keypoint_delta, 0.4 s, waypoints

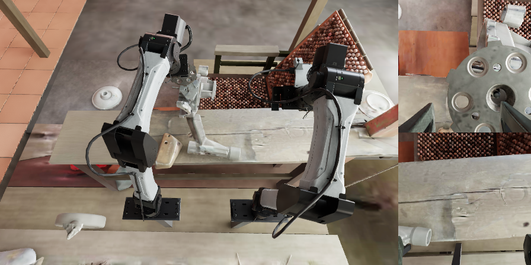R 285 527 396, 1 87 48, 100 0 -2, 98. L -81 551 543, -1 85 52, 100 -2 6, 54. Camera 845, 1 88 48, 100 -1 0

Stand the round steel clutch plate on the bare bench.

L499520508505500500496501499
